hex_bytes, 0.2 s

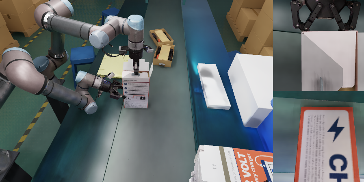R -70 850 823, 90 42 -5, 5 0 100, 69. L 1 665 807, 2 100 0, 3 0 100, 2. Camera 961, 0 71 70, 100 0 0

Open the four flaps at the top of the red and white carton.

800800800800800800AC28008007D4800800800FFF
